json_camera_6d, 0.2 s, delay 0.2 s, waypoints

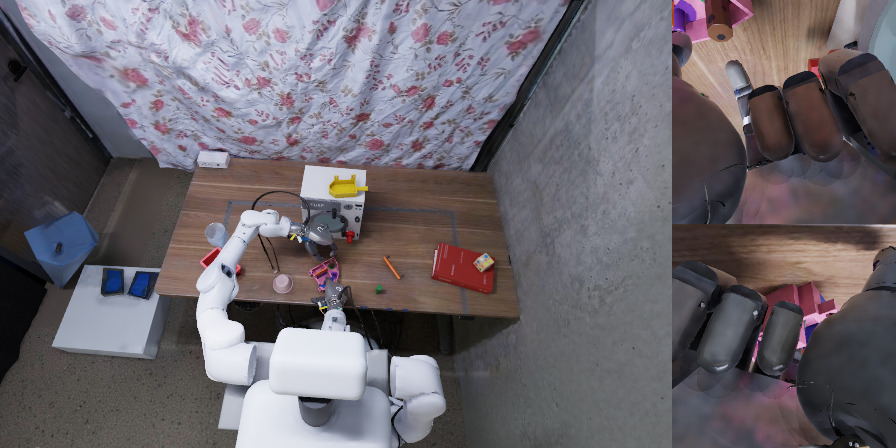R -60 280 1428, -31 39 87, -56 67 -49, 73, tips -74 -120 233, -73 -208 232, -25 -141 141, -5 -144 132, 11 -151 128. L -38 131 1425, 11 66 75, 85 -45 27, 29, tips -70 144 216, -71 185 220, -35 149 125, -21 153 116, -2 162 108. Camera 1383, 2 -52 -86
{"right": {"position": [-0.060, 0.280, 1.428], "rotation": [0.771, 0.636, -0.009, -0.557, 0.668, -0.494], "gripper": 0.073, "thumb": [-0.074, -0.120, 0.233], "index": [-0.073, -0.208, 0.232], "middle": [-0.025, -0.141, 0.141], "ring": [-0.005, -0.144, 0.132], "little": [0.011, -0.151, 0.128]}, "left": {"position": [-0.038, 0.131, 1.425], "rotation": [-0.519, -0.603, 0.606, 0.848, -0.455, 0.273], "gripper": 0.029, "thumb": [-0.070, 0.144, 0.216], "index": [-0.071, 0.185, 0.220], "middle": [-0.035, 0.149, 0.125], "ring": [-0.021, 0.153, 0.116], "little": [-0.002, 0.162, 0.108]}}

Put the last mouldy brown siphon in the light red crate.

{"right": {"position": [-0.059, 0.286, 1.431], "rotation": [0.770, 0.637, -0.023, -0.558, 0.656, -0.508], "gripper": 0.076, "thumb": [-0.074, -0.120, 0.233], "index": [-0.073, -0.207, 0.232], "middle": [-0.025, -0.141, 0.141], "ring": [-0.005, -0.144, 0.132], "little": [0.011, -0.151, 0.128]}, "left": {"position": [-0.043, 0.129, 1.428], "rotation": [-0.519, -0.607, 0.601, 0.849, -0.449, 0.279], "gripper": 0.032, "thumb": [-0.070, 0.145, 0.216], "index": [-0.071, 0.184, 0.219], "middle": [-0.035, 0.149, 0.125], "ring": [-0.021, 0.153, 0.116], "little": [-0.002, 0.162, 0.108]}}
